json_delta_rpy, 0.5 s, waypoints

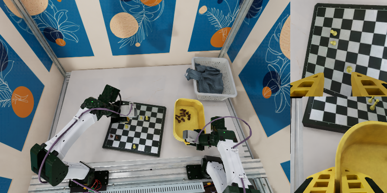R 142 -209 103, 26 70 -67, 96 -15 21, 5. L 261 90 195, 22 -48 -85, -96 3 -27, 30. Camera -138 4 954, 55 -1 -83, -5 -100 -2

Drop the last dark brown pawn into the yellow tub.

{"right": {"position": {"x": 0.0, "y": 0.0, "z": -0.1}, "rotation": {"roll": 0.0, "pitch": -0.1, "yaw": 0.1}, "grip": 0.00}, "left": {"position": {"x": -36.6, "y": 86.0, "z": -28.9}, "rotation": {"roll": 6.6, "pitch": 2.7, "yaw": -3.0}, "grip": 0.33}}
